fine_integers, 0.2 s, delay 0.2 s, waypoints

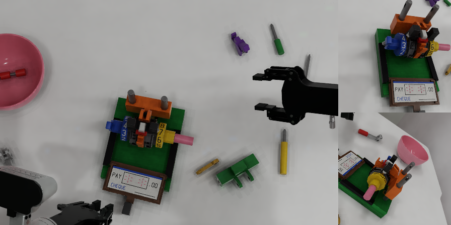R 394 -169 173, 36 77 -53, 80 4 59, 46. L 237 107 118, 34 -48 -81, -38 -86 34, 20. Camera 102 9 1035, 30 -3 -95, -9 -100 0
39398,-16939,17285,-15005,-21275,-14210,4614,23676,10725,11775,25987,-4210,6027,1957

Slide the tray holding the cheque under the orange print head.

39416,-16993,17298,-15011,-21307,-14209,4464,23855,8804,8972,29067,-4660,4642,1966
